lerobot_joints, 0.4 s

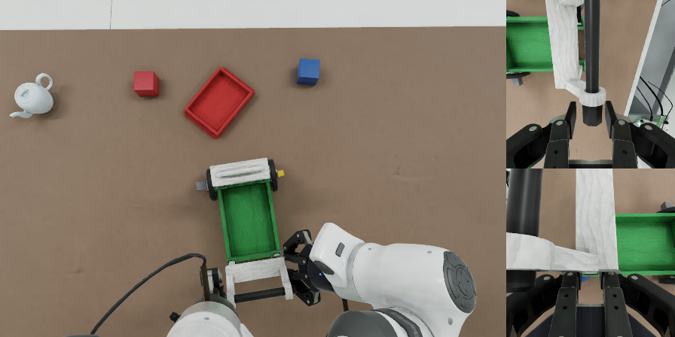R joints 1 -23 32 -144 58 127 -100, 342 -51 166, -7 57 -82, 99 12 0, 23. L joints -17 -24 -32 -123 -11 102 42, 297 62 261, -1 2 -100, -99 -13 1, 37. Camera 454 0 873, 12 0 -99, -1 -100 0
{"right_j1.pos": 0.9, "right_j2.pos": -22.6, "right_j3.pos": 31.7, "right_j4.pos": -144.1, "right_j5.pos": 57.8, "right_j6.pos": 127.5, "right_j7.pos": -100.0, "right_grip.pos": 26, "left_j1.pos": -16.6, "left_j2.pos": -23.7, "left_j3.pos": -32.2, "left_j4.pos": -122.6, "left_j5.pos": -11.3, "left_j6.pos": 102.5, "left_j7.pos": 42.1, "left_grip.pos": 43}

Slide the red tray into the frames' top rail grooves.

{"right_j1.pos": 0.5, "right_j2.pos": -22.5, "right_j3.pos": 31.7, "right_j4.pos": -144.0, "right_j5.pos": 57.5, "right_j6.pos": 127.3, "right_j7.pos": -100.1, "right_grip.pos": 0, "left_j1.pos": -15.4, "left_j2.pos": -22.3, "left_j3.pos": -30.6, "left_j4.pos": -112.1, "left_j5.pos": -10.2, "left_j6.pos": 94.4, "left_j7.pos": 39.0, "left_grip.pos": 42}
